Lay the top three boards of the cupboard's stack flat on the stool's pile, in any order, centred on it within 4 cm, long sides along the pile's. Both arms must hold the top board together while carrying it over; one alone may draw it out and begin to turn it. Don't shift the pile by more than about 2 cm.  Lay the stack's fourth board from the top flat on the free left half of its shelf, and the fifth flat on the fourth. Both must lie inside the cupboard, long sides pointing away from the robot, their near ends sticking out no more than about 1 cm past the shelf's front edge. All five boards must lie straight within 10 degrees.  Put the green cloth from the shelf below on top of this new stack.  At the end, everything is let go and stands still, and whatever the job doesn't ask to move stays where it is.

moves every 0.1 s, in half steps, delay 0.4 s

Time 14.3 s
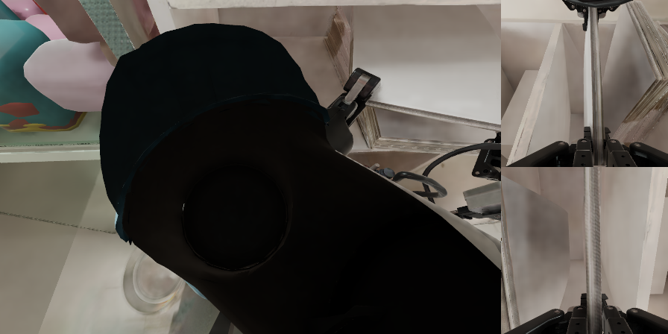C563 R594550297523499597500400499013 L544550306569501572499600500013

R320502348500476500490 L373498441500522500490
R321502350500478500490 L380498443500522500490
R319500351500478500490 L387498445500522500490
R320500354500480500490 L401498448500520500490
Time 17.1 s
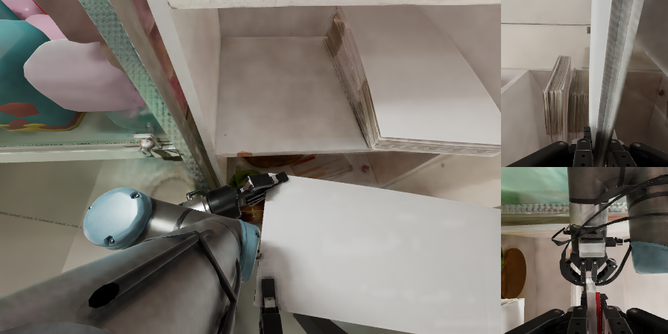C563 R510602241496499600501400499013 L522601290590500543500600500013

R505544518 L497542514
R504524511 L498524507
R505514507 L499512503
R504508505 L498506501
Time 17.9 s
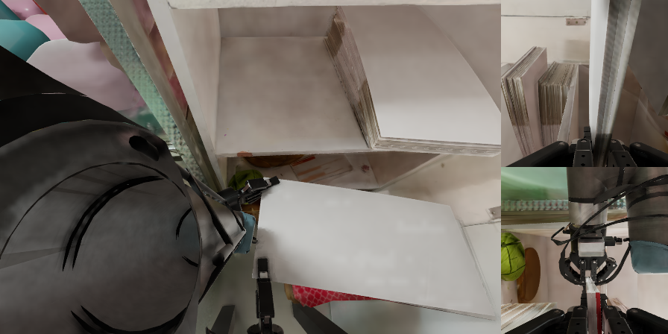C563 R510622248496499600501400499013 L522622298590500543500600500013

R505504502
R505504502
R505504502
R505504502
R505504502
R505504502
R503520503 L502518499
R504536505 L504534499
R502564506 L504562500
R502586506 L506584500
R502590506 L506588500
R501586504 L504584499
R501572504 L504570499
R501558504 L503558497
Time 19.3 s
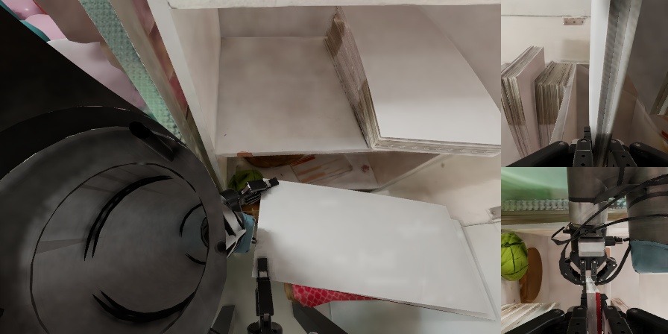C563 R510626248497499600501400499013 L522626298590500543500600500013

R503542503499502498540 L503540497500502500522
R503526503499502498540 L501526497500502500522
R502514484499502498540 L486514490500502500522
R502506465499502498540 L469508482500502500522
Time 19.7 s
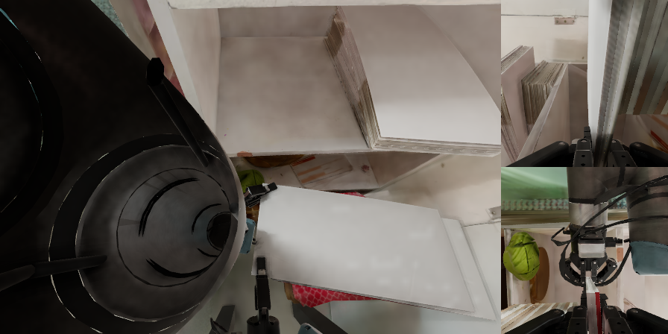C563 R510636249497499600501400499013 L522635298590500543500600500013

R501488440497502499540 L443502475500500500518
R500470421497504499540 L423500465
R502434426497502499536 L407494458
R504402438500502500535 L400490457
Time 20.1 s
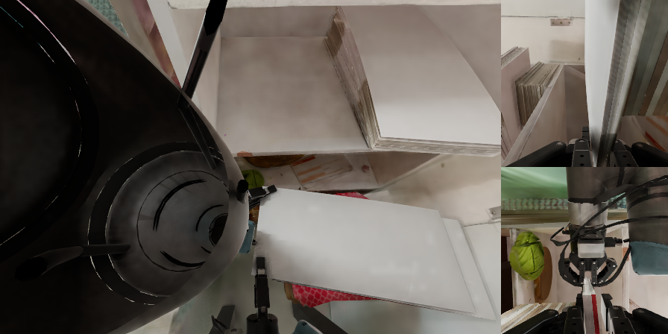C563 R510639248497499600501400499029 L522639297590500543500600500025

R531382475500502500527 L415476468
R556372506500504500514 L433466481
R601380547499506498500 L468464489
R639392578499510498500 L496466491
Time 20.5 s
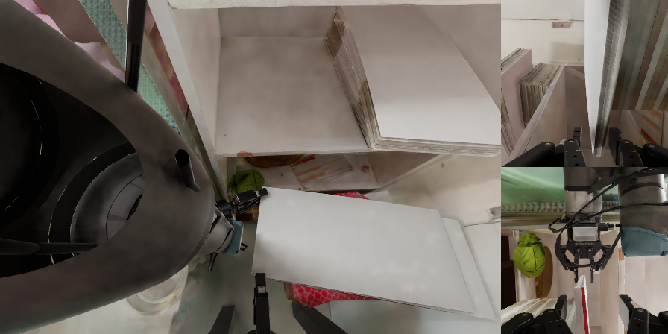C563 R509636240498499600500400499067 L514639294590500543500600500035

R668410599499514498500 L517474489
R686426613499516498500 L529484487
R698438615500518500500 L537490486
R705446617500518500500 L537494486
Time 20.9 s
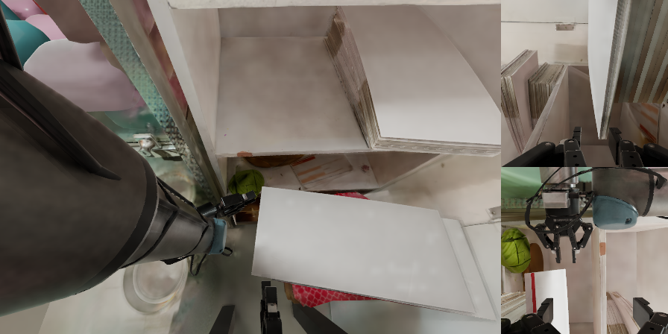C563 R515621240499499600501400499087 L506636291590500543500600500035

R712450612500520500500 L539496485
R714452607500520500500 L537496486
R718454601499522498500 L537498486
R721456596499522498500 L537498486
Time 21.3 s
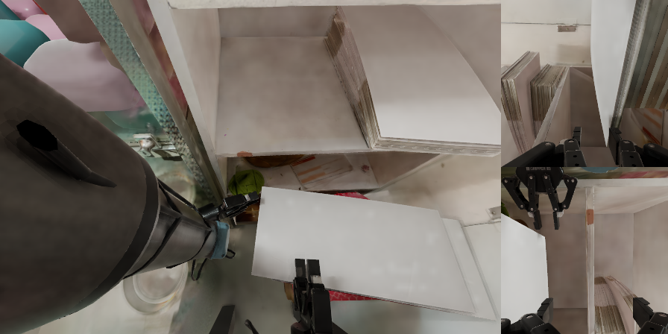C563 R536612253505499600500400499087 L509634289590500543500600500035

R723458591499524498500 L537498486
R725460585500526500500 L539498485
R726458581498526501500 L539498483
R729456578498526501500 L539498483
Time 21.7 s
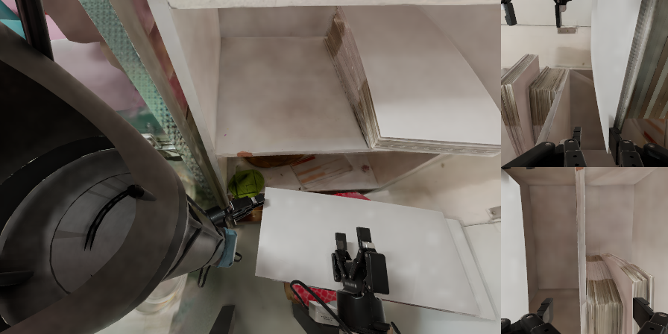C563 R561606267513499599500400499087 L513634288590500543500600500035

R727446574498526501500 L537498484
R727438572498524501500 L536498486
R712422567500522500500 L528498489
R697412562500518500500 L519498493
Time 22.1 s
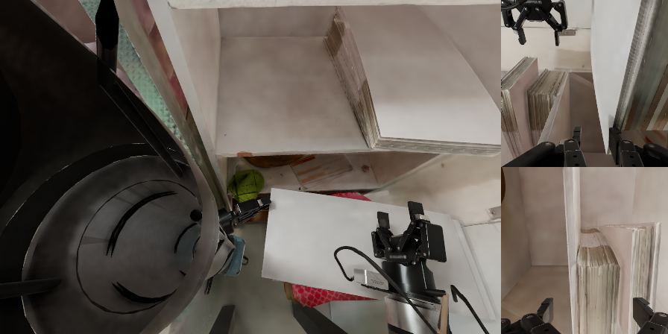C563 R587600278523499597500400499087 L517634286590500543500600500035

R657414547500512500500 L511498496
R622422535498508501500 L506498498
R581444521
R549464511
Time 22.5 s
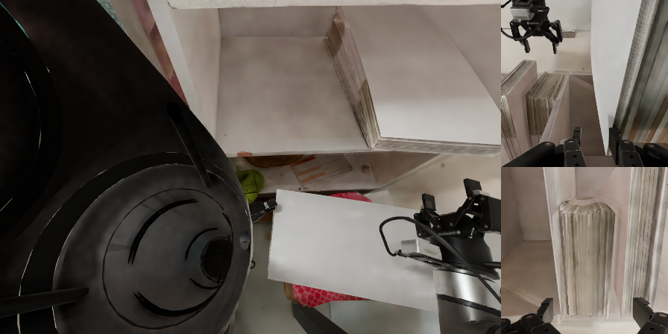C563 R613593287532499595500400499087 L522634284590500543500600500035

R527482505
R516492502
R509498501
R506500500
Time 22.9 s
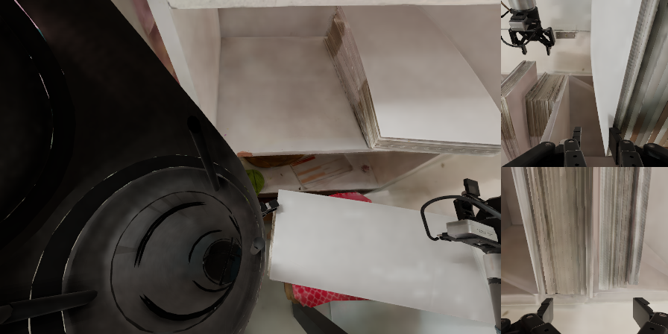C563 R628584292536499593500400499087 L522634284590500543500600500035

R504502500
hold
hold
hold
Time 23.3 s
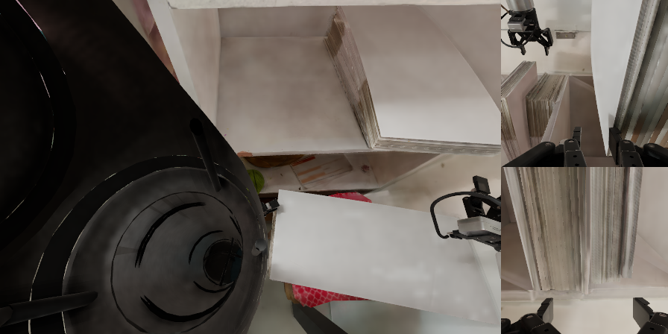C563 R631582293536499593500400499087 L523634284590500543500600500035

hold
hold
hold
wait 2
R503498518 L492486497
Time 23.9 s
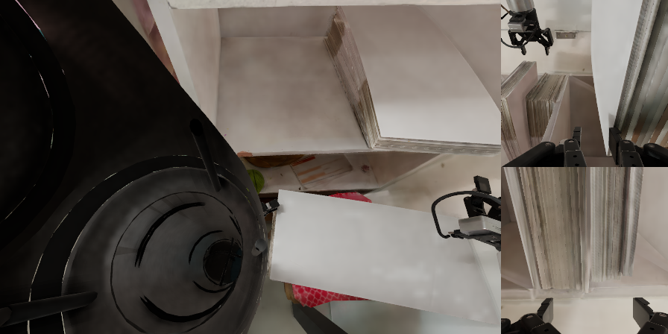C563 R631582293536500593500400500087 L523633284590500543500600500035

R509500535 L485472493
R509498552 L479430489500496500500
R508500561 L475392484500492500500
R490500551 L490352491500482500500
R471500537 L506322498500474500500
R455500523 L535310508500466500500
R446500514 L558304517500462500500
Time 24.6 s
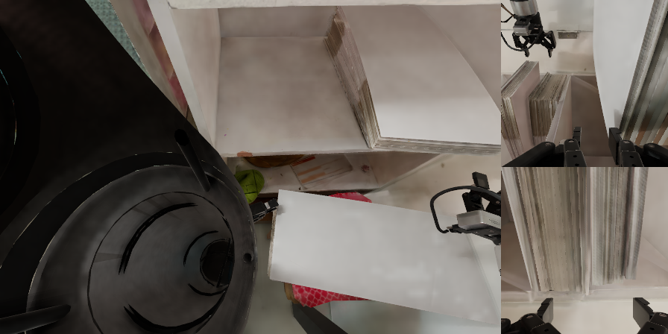C563 R632582296536500593500400500087 L521630283590500543500600500035

R439500508 L580310530500458500500
R436500505 L593314537500456500500
R438500505 L608326553500458500500
R439500504 L617336567500460500500
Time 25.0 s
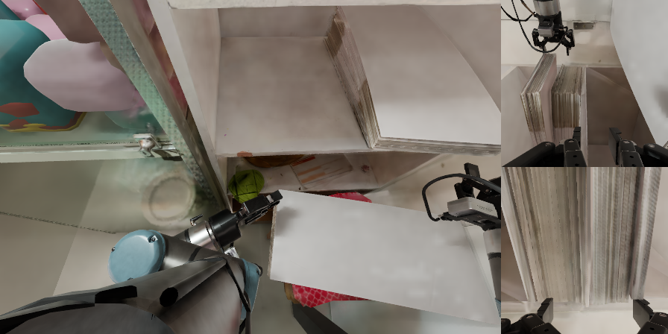C563 R629582301536500593500400500087 L522610283586500552500600500035

R455500504 L621362582500468500500
R469500503 L624382594500474500500
R484500502 L604414587500482500500
R492500501 L587440576500488500500
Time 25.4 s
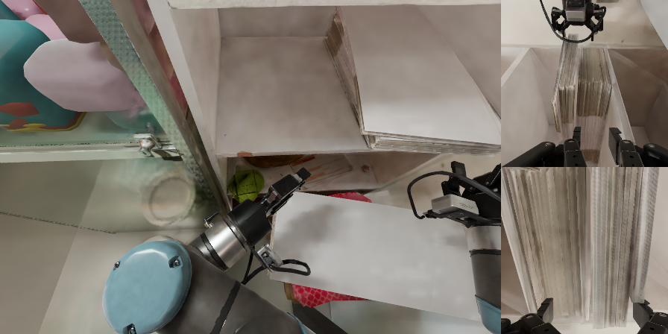C563 R622582302536500593500400500087 L533588289575500566500600500035

L559464553500494500500
L536480533
L520492518
L510498509
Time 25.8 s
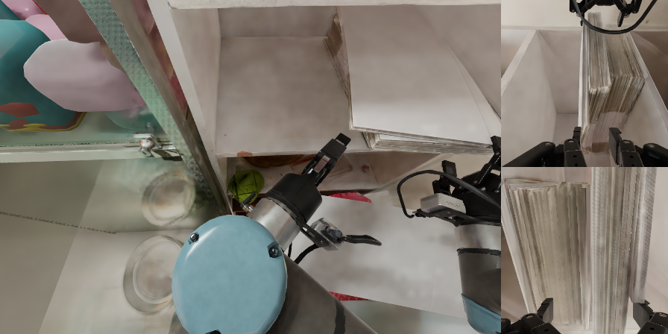C563 R618582302536500593500400500087 L546574299567500574500600500035

L506500504
hold
hold
hold
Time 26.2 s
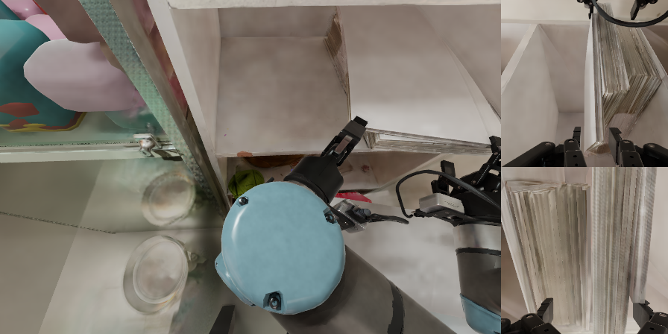C563 R617582302536500593500400500087 L552570304566500576500600500035

hold
hold
hold
hold
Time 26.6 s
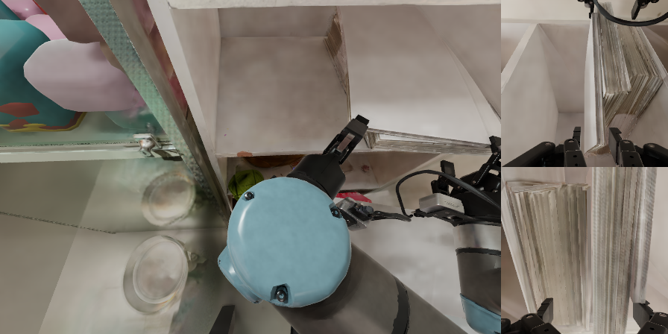C563 R617582302536500593500400500087 L552570305566500576500600500035

L512500515
L525500531
L537500546
L545500558
R498500484 L537500548500500500466
R497498465 L526498535500500500466
R487480439500498500487 L514498520500500500466
R477462417500496500487 L506500511
R457428420500492500470 L500480506500500500476
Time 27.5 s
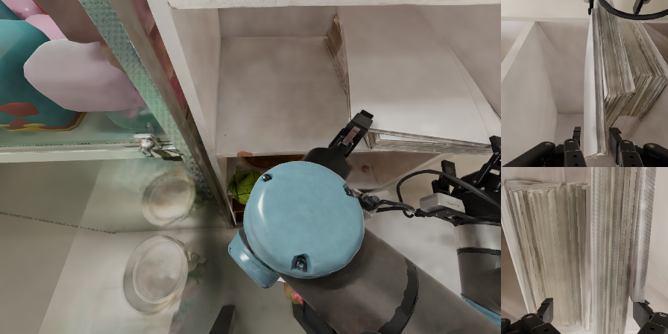C563 R617582302536500593500400500087 L556570309566500575500600500035

R438400432500490500470 L495460504500500500488
R424378458500488500463 L491430504500498500488
R416362481500486500466 L487402501502498499488
R427376504500488500478 L485396501
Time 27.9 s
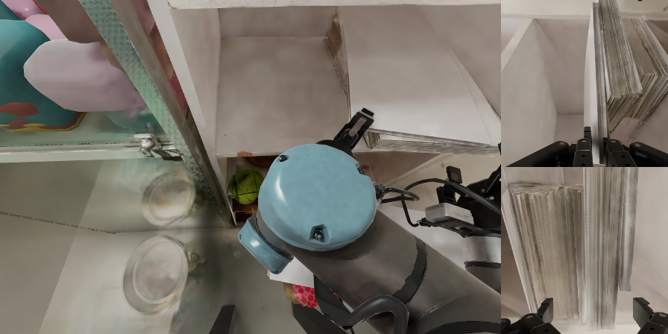C563 R616580296536499593500400499082 L558570312566500575500600500013

R442390522500490500483 L485398501
R470424550500492500495 L487422501
R492452574 L492444501
R508474589 L496466500
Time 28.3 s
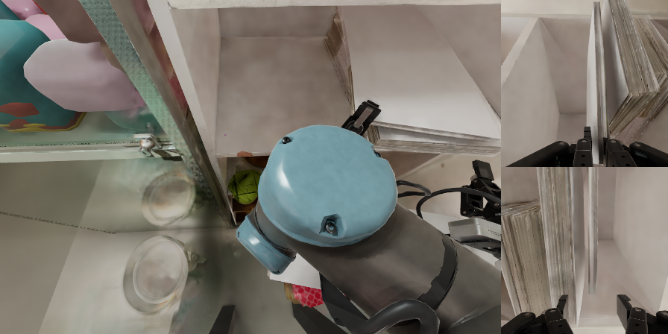C563 R608566291531499595500400499051 L558564312565501576499600500013

R518490598 L498478501
R522498592 L498486501
R521500584 L500490500
R516498560500500500486 L501492502
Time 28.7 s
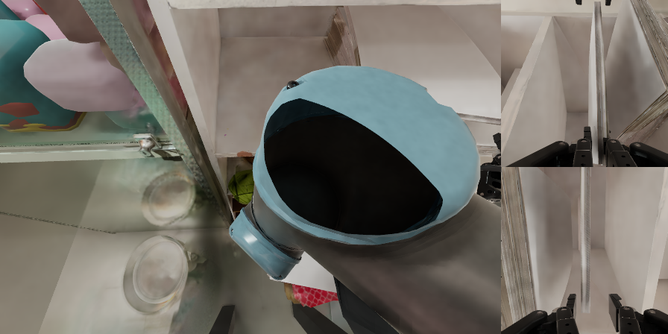C563 R604555296528499596500400499040 L556555312565500576499600500013

R511496541500500500486 L501494502
R505494524500500500460
R502494512500500500460
R500496506498500501470
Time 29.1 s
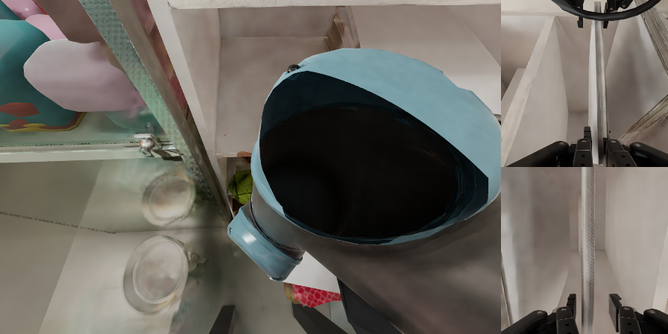C563 R606554306527499596500400499040 L556553312565500576499600500013

R499498503498500501473
R499498503498500501486
R500498500500500500486
R500498500500500500486
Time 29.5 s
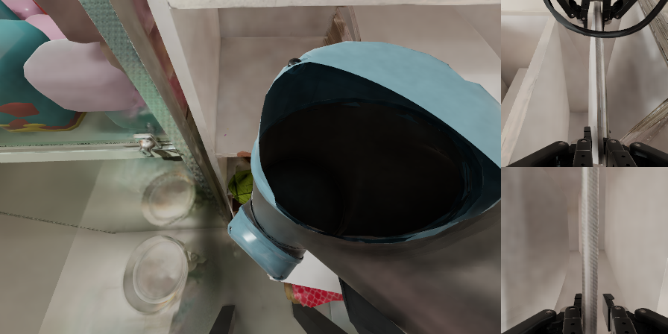C563 R607554310528499596500400499020 L556552312565500576500600501013

hold
hold
hold
hold
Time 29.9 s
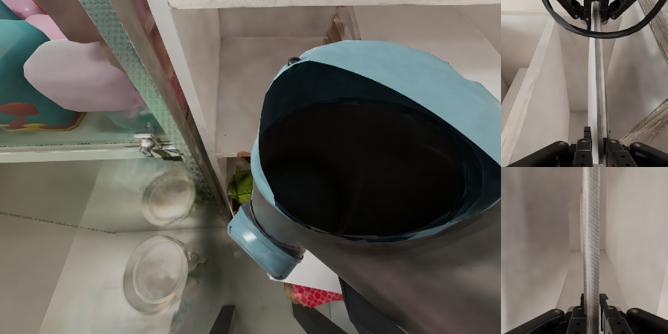C563 R607554310528500596500400500014 L556552312565499576500600501013

hold
R488500492 L490502495498502501490
R478500483500496500490 L479502491
R452500458500494500490 L456502480498506501490
R429502437500490500490 L435500471500510500490
R397502409500486500490 L410498460500514500490
R374502388500482500490 L390498452500516500490
R352504370500480500490 L376496444500518500490
R339504358500478500490 L368496441500520500490
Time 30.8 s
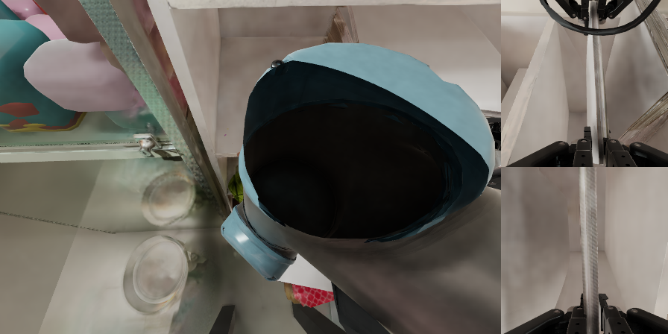C563 R605553308527499596500400499014 L554553311566500575499600500013

R330504351500478500490 L365496438500522500490
R326504348500478500490 L364496436500522500490
R323504345500478500490 L369498437502522499490
R321504346498478501490 L371498436502522499490
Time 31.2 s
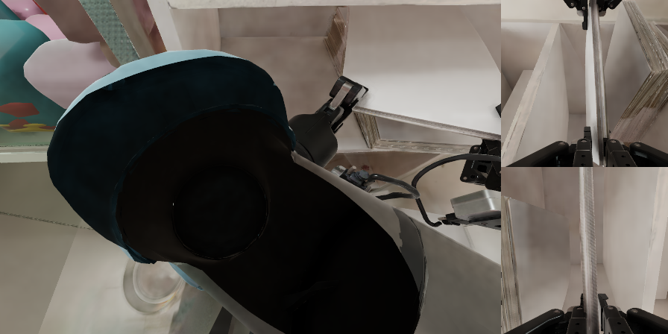C563 R591553296520499598500400499014 L542553306570500571499600500013

R321504346498478501490 L378498437502522499490
R319502346498478501490 L385498439500520500490
R322502347500480500490 L396498441500520500490
R322500354500480500490 L406496444500520500490
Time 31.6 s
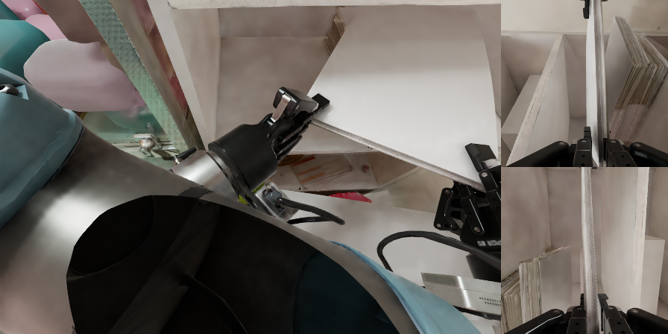C563 R570553279511499599500400499014 L526553299577500564499600500013

R330500362500482500490 L426498451500520500490
R337502370500484500490 L443496457500518500490
R358502385500486500490 L475498467500516500490
R378502399500490500490 L499498475500514500490
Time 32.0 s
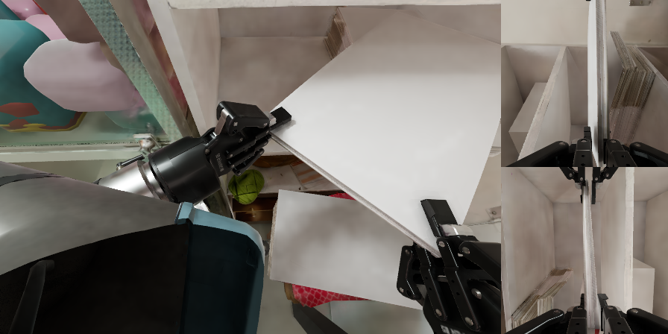C563 R548553261502500600500400500014 L512553292582500557500600500013

R403504419500492500490 L528500483500512500490
R423506437 L548502492500512500490
R436516456 L563512497500510500490
R444526470 L574522502500510500490
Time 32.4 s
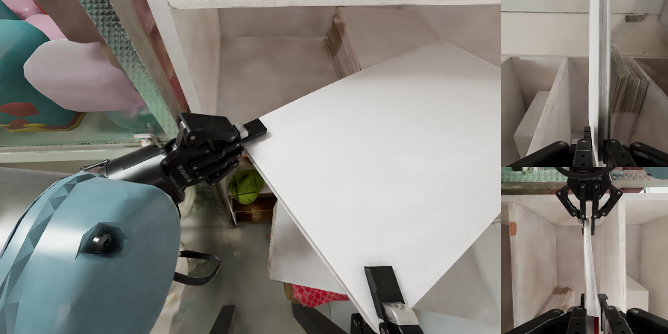C563 R529553246495500600500400500013 L505553286586500551500600500013

R449548483 L574544504500508500490
R451568491 L572564505500508500490
R459604499500502500490 L562600504
R467632502500504500490 L552628502
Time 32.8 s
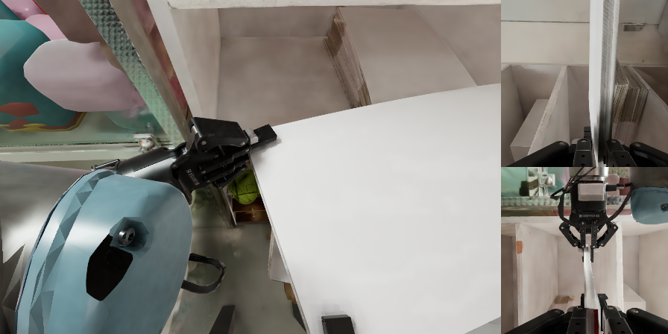C563 R518554238493499600500400499013 L510553285589500547500600500013

R479662506 L536658504
R488682507500506500490 L524678506
R495696515500506500490 L514692514
R500702523500506500490 L506698521
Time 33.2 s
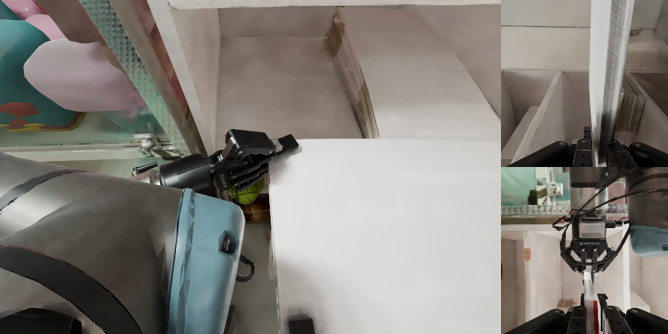C563 R512561236493499600500400499013 L518561286590500544500600500013

R503702535 L502698533
R504700545 L500696545
R503684552 L498678552
R504666554 L497662555
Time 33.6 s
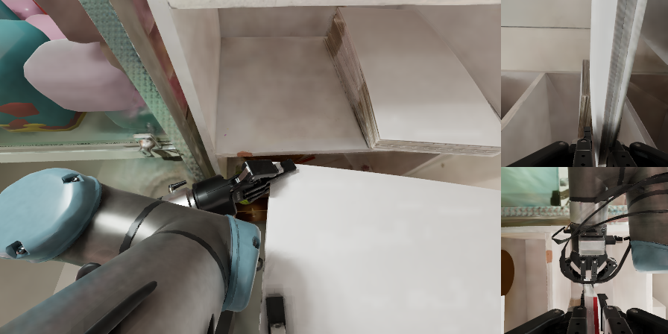C563 R510581238495499600500400499013 L521581287590500543500600500013

R503632548 L496628546
R502602540 L496600540
R504568526 L497566527
R505542518 L498540516
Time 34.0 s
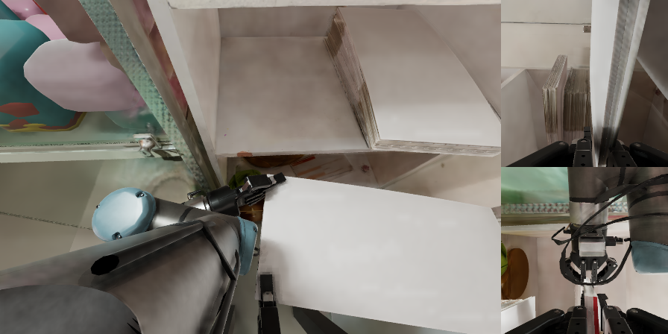C563 R510602242496499600500400499013 L522602291590500543500600500013

R504524509 L498520507
R504514505 L499510503
R505508502
R504504500
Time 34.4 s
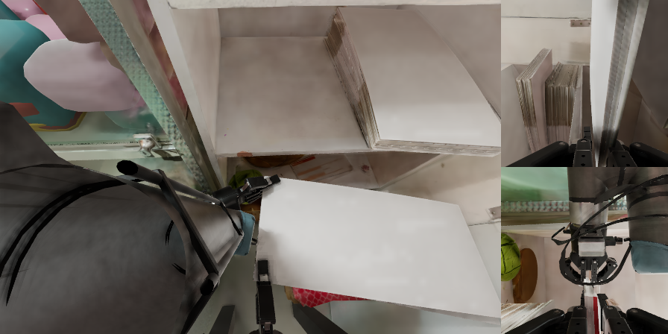C563 R509618247496499600501400499013 L521617297590500543500600500013

R504504500
R504502500 L499496498
R504502500 L499496498
L499496498
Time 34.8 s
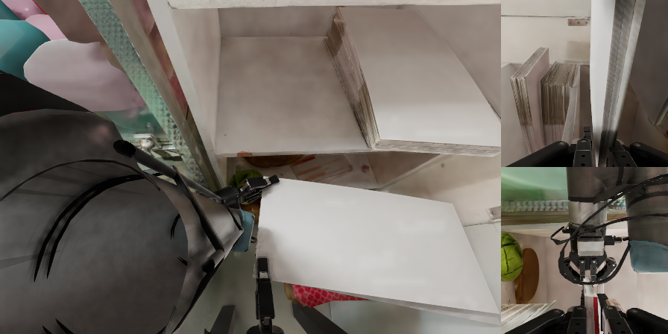C563 R509620248496499600501400499013 L521620298590500543500600500013

L501496497
L501496497
L501496497
L501496497
R497516503 L500512500
R493532505 L499528503
R489560506 L500556504
R486584509 L498578505
R488586507 L500582504
R489582506 L501580502
R493568503 L500566500
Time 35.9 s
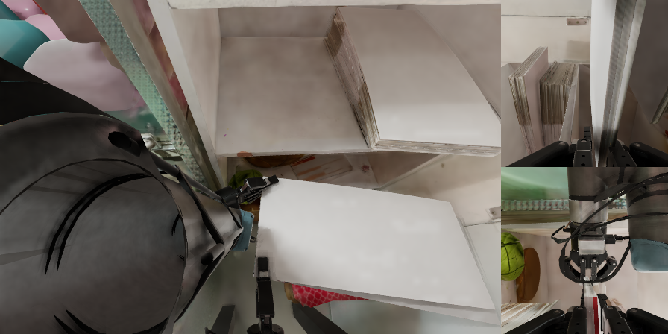C563 R509622249497499600500400499013 L521621298590500543500600500013

R494556502 L501552497
R496538501500502500540 L501534497500502500522
R498524501500502500540 L501520497500502500522
R499510481500502500540 L485510489500502500522
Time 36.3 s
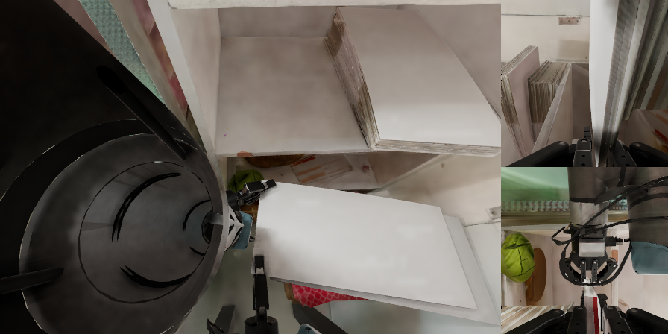C563 R508631250497499600500400499013 L521631299590500543500600500013

R500502461500500500540 L469504482500500500522
R502486433500500500540 L443496475500500500518
R503470413500500500540 L422494463
R505434417500500500536 L409488458
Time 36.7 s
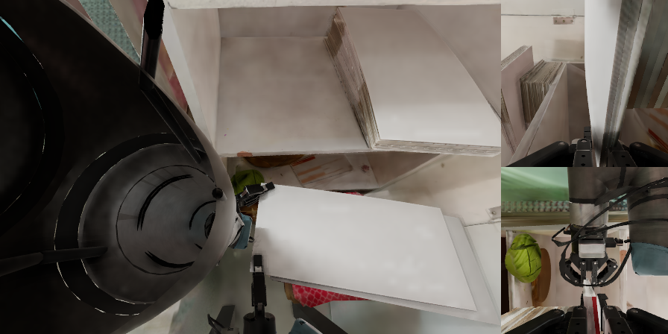C563 R508637250497499600500400499018 L521636299590500543500600500015

R503402428500500500535 L402482456
R528384466500502500527 L420466469
R551374500500504500514 L440456482
R597382542500506500500 L476458488
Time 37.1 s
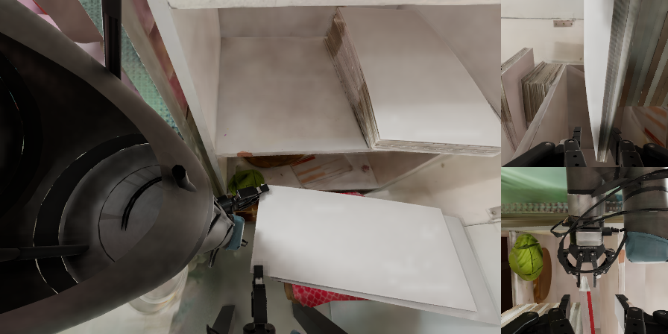C563 R508636244498499600500400499057 L515637296591500542500600500035

R635394575499510498500 L506462487
R669414596499512498500 L525472486
R689430610500514500500 L535480485
R702444614500516500500 L539486485
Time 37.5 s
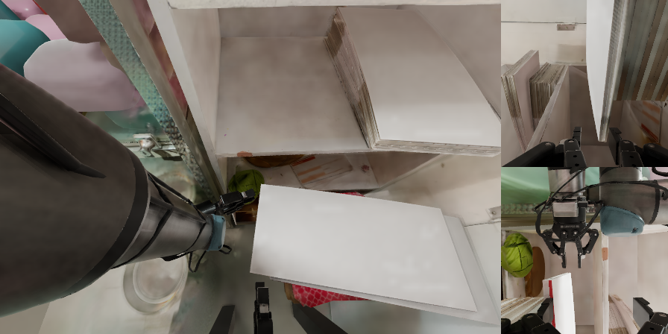C563 R510623239498499600501400499087 L505635292591500542500600500035

R711452615500518500500 L539490485
R715456611500520500500 L539492485
R719460607500520500500 L539492485
R722462599500522500500 L539492485
